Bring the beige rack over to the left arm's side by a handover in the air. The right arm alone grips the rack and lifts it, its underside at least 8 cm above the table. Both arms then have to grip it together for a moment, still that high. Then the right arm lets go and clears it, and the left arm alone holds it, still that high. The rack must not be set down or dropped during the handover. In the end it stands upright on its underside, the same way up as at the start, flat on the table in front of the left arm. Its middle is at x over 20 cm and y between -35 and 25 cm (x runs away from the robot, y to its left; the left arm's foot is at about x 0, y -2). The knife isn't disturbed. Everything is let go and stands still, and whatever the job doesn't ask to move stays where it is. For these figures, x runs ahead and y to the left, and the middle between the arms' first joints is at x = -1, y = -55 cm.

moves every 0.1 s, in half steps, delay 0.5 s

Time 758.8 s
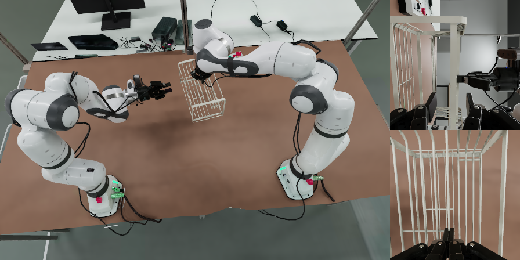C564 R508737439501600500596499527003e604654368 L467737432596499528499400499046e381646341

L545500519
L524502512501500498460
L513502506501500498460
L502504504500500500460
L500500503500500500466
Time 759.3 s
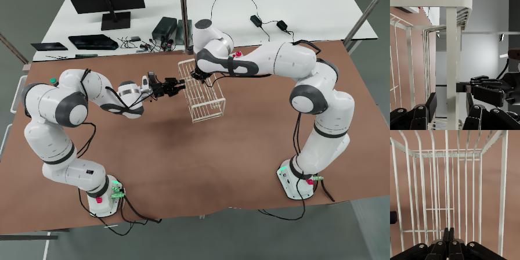C564 R508737439501600500596499527003e604654368 L488737438596499527499400500046e386649347

L500500503500500500476
L500500500500500500485
L500500500500500500486
L500498500500500500486
L500498500
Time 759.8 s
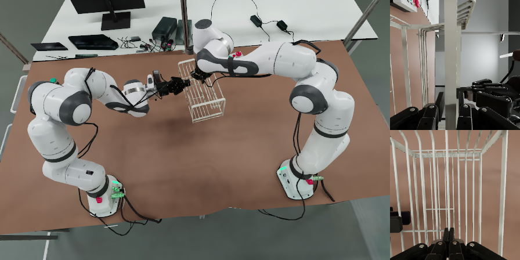C564 R508737439501600500596499527003e604654368 L491737440596499527499400499015e388651350

L500498500
L500500500
L500500500
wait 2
R500500500500498500540
R500498500500498500540
R501492498500500500540
R504492498498500499540 L503488502
R503458500500500500540 L502492504
R503426500500500500540
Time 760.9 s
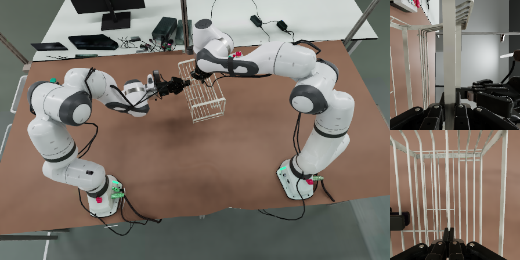C564 R508736439501600500596499527005e604654368 L491738440596499527499400500014e388651350

R502396497500500500540
R501390498498498499534
R499426502498498499524
R497462500498500499514
R496498502500500497505
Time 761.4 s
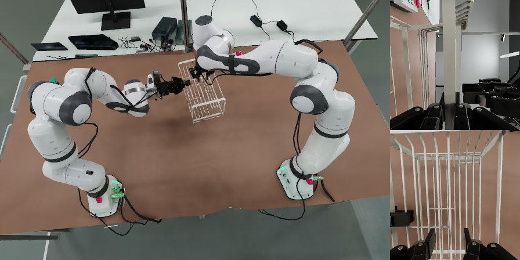C564 R508727439500600500596500527054e604654368 L491738440596499527499400500014e388651350

hold
hold
R500504500
R500504500
R500504500
